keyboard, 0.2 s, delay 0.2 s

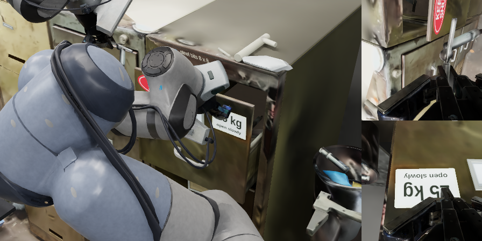R 94 633 995, 40 72 57, -81 0 58, 1. L -183 482 1100, 19 84 51, -41 54 -74, 10. Camera 1983, 0 55 84, 100 0 0

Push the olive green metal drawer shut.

R> d9 w12 i1 x1 L> x9
